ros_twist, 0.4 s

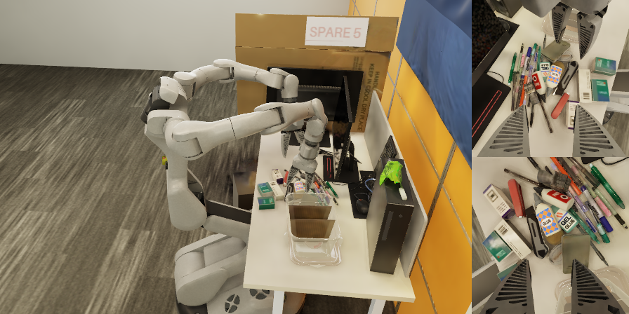R 253 -27 94, -14 5 -99, 81 -57 -14, 80. L 282 156 152, 5 -34 -94, -99 -16 0, 89. Base. Camera -249 -1411 1245, 13 82 -56, 99 -16 0

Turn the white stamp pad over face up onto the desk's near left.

right_twist: {linear: {x: 0.000, y: 0.000, z: 0.000}, angular: {x: 0.00, y: 0.00, z: 0.00}}
right_gripper: {position: 0.082}
left_twist: {linear: {x: 0.000, y: 0.000, z: 0.000}, angular: {x: 0.00, y: 0.00, z: 0.00}}
left_gripper: {position: 0.090}
cmd_vel: {linear: {x: 0.050, y: -0.018}, angular: {z: 0.042}}
